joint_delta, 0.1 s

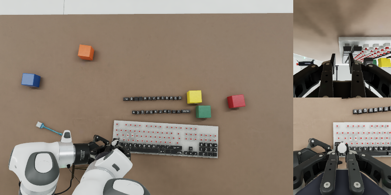R joints 51 13 10 -108 -27 126 80, 369 121 139, 34 -4 -94, -7 -100 2, 15. L joints -8 -10 -13 -158 -83 125 -36, 330 137 43, -5 -82 -57, 100 -6 1, 29. Camera 457 4 867, 11 0 -99, -1 -100 0

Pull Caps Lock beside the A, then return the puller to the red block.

R501496501505498503501485 L552530575526560372534514
